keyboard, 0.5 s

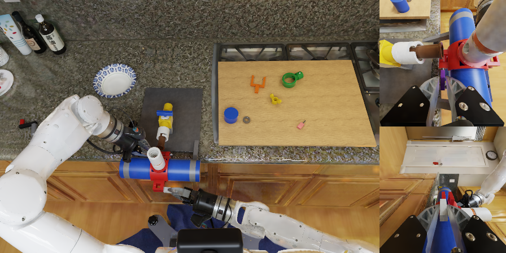R -126 967 288, -94 -1 34, 0 -100 -1, 14. L -206 947 424, 49 87 -3, -7 0 -100, 14. Camera 1031, -6 87 49, 100 7 0

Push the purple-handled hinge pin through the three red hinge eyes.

R> x14 L> d2 s1 x14
